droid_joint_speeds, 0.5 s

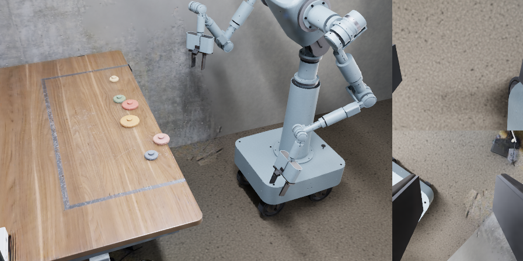R joints 159 -88 -97 -107 14 135 -21, 520 -235 80, 9 8 -99, 60 -80 -1, 53. L joints -87 -89 102 -101 14 46 -17, 352 409 -324, 32 1 -95, -1 -100 -1, 88. Base. Camera 1299 1662 1154, -30 -75 -59, -93 37 0

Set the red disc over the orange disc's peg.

[0.00, 0.00, 0.00, 0.00, 0.00, 0.00, 0.00, 0.41, 0.00, 0.00, 0.00, 0.00, 0.00, 0.00, 0.00, 0.00, 0.038, 0.012, 0.004]
